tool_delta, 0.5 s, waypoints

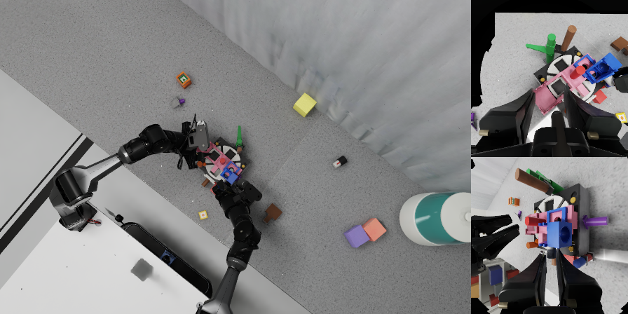R -27 1405 141, -29 66 69, 56 70 -44, 13. L -86 1384 260, 56 82 10, 17 0 -99, 45. Camera 1503, 1 99 16, 100 -1 0

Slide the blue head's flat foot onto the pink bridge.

R517500506501500501487 L500500500500500500499
